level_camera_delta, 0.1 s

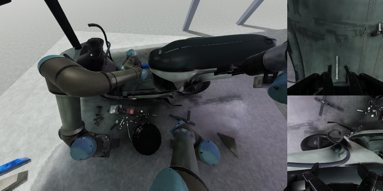R 417 330 298, 2 88 48, -100 2 2, 88. L -1 699 588, 34 94 1, -3 0 100, 30. Camera 1120, -1 89 46, 100 1 0

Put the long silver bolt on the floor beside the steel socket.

L500501500500500500501
